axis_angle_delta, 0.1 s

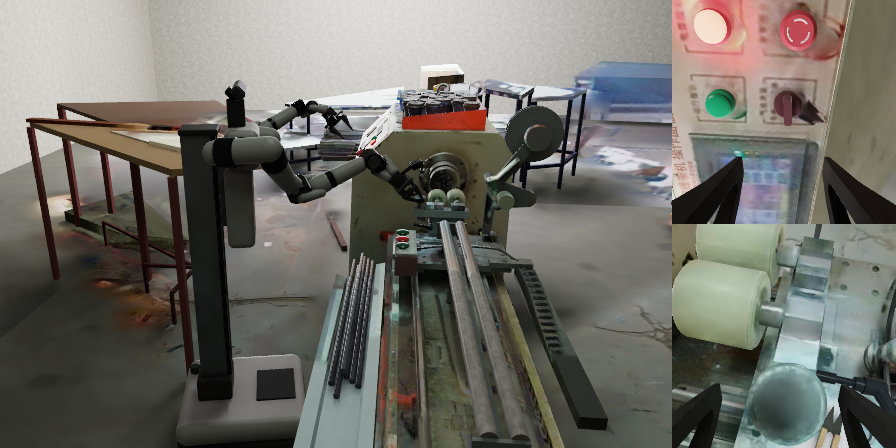R 675 33 253, 77 0 -64, 0 -100 -1, 74. L 477 562 391, 69 -16 -71, -71 9 -70, 49. Base. Camera 141 -2022 915, 10 93 -34, 99 -11 0

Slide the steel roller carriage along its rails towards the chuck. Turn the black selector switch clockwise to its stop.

right position: -0.1 -0.4 0.8; rotation: 0.30 -0.95 0.04 0.6; gripper: 8.5
left position: 0.0 0.0 0.0; rotation: -0.15 -0.44 0.89 0.1; gripper: 5.0
